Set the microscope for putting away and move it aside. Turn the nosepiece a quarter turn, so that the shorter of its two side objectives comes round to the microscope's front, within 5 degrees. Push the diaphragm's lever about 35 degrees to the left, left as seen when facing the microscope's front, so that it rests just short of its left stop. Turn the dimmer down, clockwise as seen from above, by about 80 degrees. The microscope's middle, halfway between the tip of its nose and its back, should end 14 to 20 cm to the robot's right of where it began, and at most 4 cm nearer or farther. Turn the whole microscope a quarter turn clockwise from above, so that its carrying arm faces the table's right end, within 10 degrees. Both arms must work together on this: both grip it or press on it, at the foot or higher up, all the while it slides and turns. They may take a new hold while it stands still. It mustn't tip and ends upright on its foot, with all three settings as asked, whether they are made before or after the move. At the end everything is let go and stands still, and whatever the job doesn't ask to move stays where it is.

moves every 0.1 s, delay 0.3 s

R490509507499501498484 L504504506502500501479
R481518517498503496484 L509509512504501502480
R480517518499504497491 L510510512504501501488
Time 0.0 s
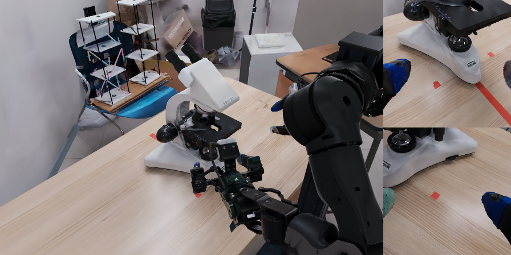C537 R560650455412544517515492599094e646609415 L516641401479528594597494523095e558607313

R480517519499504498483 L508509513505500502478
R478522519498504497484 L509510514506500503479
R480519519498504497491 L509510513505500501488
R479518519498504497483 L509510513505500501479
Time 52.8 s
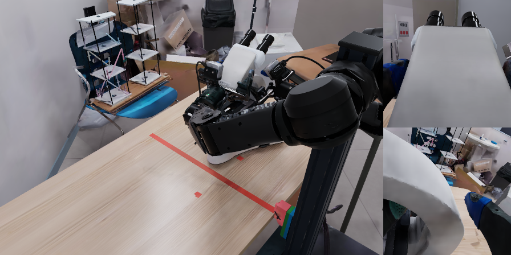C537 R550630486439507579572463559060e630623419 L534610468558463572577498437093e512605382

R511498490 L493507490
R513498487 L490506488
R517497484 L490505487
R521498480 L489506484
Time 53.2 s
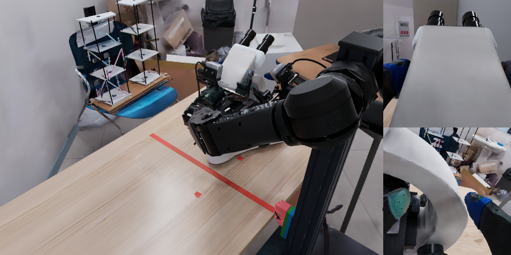C537 R552630480436508576570464562060e634620415 L533610467558463573578498437093e512605381

R523497477 L487506482498500501500
R516498485e508488478 L483507478497499501500
R507499495e500497484 L481507476497499501500
R503498501 L480510476494497503500
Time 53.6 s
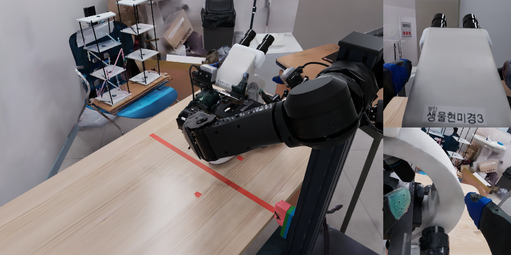C537 R558630473436507576570465562060e639616410 L529610462557463573579499438093e509605376

R502497502 L482513477492495504500
R501497502 L489511485494497503500
R501498501 L490512487492496504500
R501498501 L491514488490494506500e500504474
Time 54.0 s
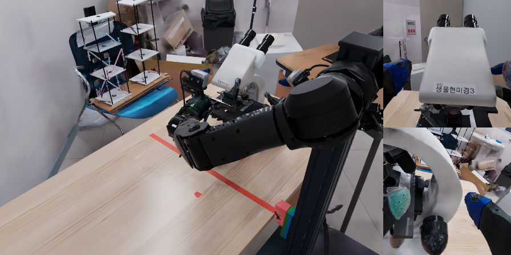C537 R561630470437508577571465562060e640614404 L522610454555466576581499441093e505603368

R501498501 L492512487491494506500e502506473
R501498501 L493510489495496502500
R501498501 L497514491494498502500
L497513493493497503500
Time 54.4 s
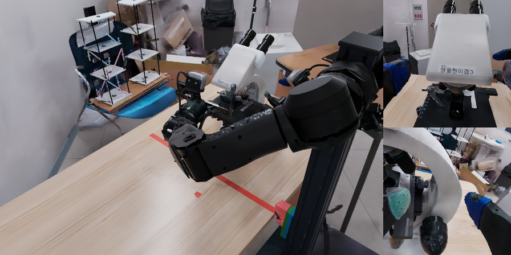C537 R561630470437508577571465562060e640614404 L518612451551476582585499447093e503602360

Re497501495 L496511492493497504500e503504485
Re497501495 L496510492493497503500e504505486
L496511492494497502500
L498513492493497502500
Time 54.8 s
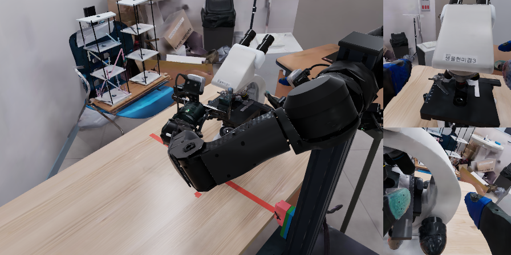C537 R561629471437507577571464561060e640614404 L516615448548483586587500452093e504603355

L498510494495498502500
L500508495497500501500
L500507497
L501507498
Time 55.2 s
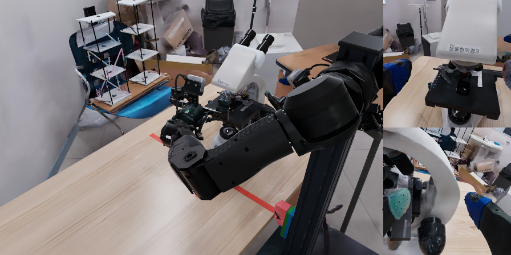C537 R561629471437507577571464561060e640614403 L514616446544490589589500455093e504603351

L501507498
L501507498
L501507498
L501507498
L501507498
L501507498
L501505498
L501504498
L501505498
L500505499
L501505499
L501504499
L501504499
L501504499
L501504499
L501504499
L501504499
R489503492498499499491 L501504499
R479505483496498498491 L501504499
R475506479495497499485 L501503499
R477501483497497500489 L500502500
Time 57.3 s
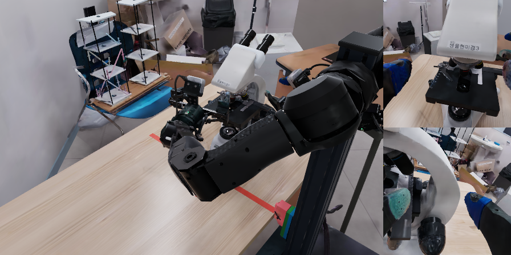C537 R561629470437507577570463561059e639614403 L514617446544491589590499456093e504603350

R481502487497498499494 L500502500
R488500493
R490499495499499501490
R491500494499499500490
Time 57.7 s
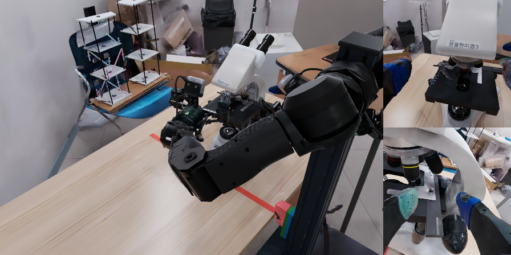C537 R553632463434514574566464565043e636617401 L514617446544491589590499456093e504603350

R490501494499499500494
R491501495
R492500496499500500500
R493501495
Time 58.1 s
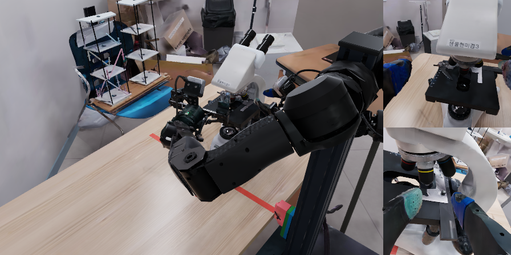C537 R550632461433515573565465567034e634618401 L514617446544491589590499456093e504603350

R493501495498499500500e498503506
R493501496e499503508
R495500498
R498500500
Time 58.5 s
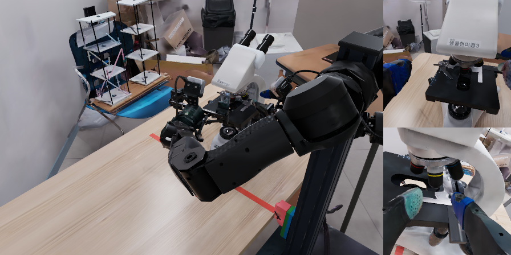C537 R547632459433516573565465567033e632619400 L514618446544491589590499456093e504603350

hold
hold
R495502506
R492504510
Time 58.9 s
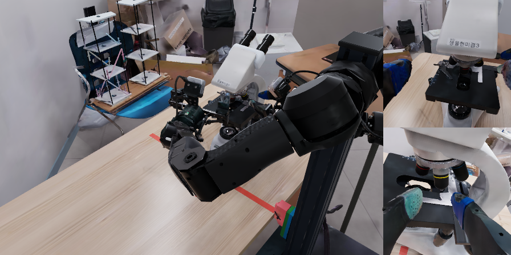C537 R546632458433517572565466568033e631620401 L514618446544491589590499456093e504603350

R490504511
R492504510
R493503509501500499500
R496502506
R496501505
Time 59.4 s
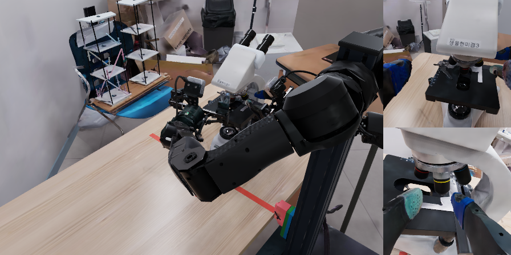C537 R543633461433516572565466568033e629622403 L514618446544491589590499456093e504603350

R496502506
R495502507e497504511
R495502507e497503511
R496501505
